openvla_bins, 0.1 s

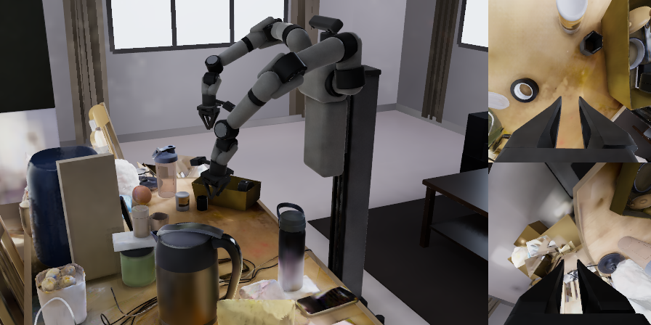R -141 -149 2254, 0 94 33, -36 31 -88, 21. L -102 109 1869, -15 85 50, 62 -31 72, 29. Camera 845, 0 -94 -34

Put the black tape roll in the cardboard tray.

128 128 128 128 128 128 60 121 134 120 124 129 127 83
